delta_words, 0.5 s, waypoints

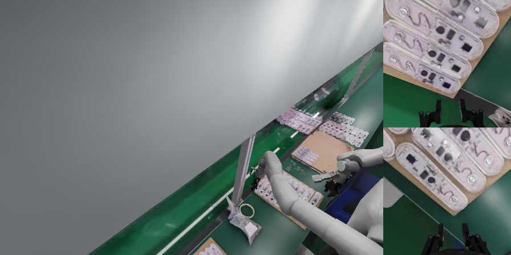R 864 1089 709, 0 100 0, 4 0 100, 31. L 402 1095 762, -8 99 10, -32 6 -94, 30. Camera 1139, 0 62 78, 100 0 0

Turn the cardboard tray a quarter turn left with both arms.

R right 0 tipaway 0 open 1 L left 10 up 5 away 4 tipaway 1 tipleft 2 open 1
